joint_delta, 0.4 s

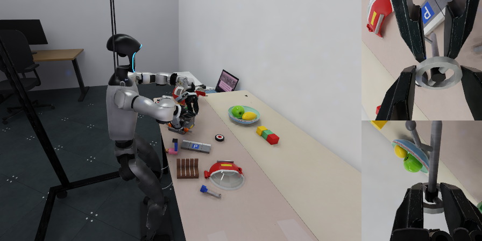R joints -84 -64 81 -39 -89 -41 65, 312 -78 118, 88 13 -46, -43 66 -62, 17. L joints -88 32 -69 38 -8 -37 -57, 323 -64 123, 0 -69 -73, -35 68 -64, 42. Camera 69 -845 587, 20 83 -53, 97 -23 0

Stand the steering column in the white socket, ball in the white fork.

R493480495449544497546501 L500501500500498499499458
